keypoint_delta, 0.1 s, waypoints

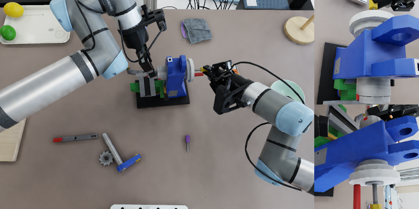R 178 600 343, -50 48 72, -5 -85 52, 16. L -10 597 334, 34 85 -40, 10 -46 -88, 22. Camera 774, 1 94 34, 100 -1 0

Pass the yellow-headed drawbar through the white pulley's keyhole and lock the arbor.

R489500499499486508501514491 L502499499495512521500492482
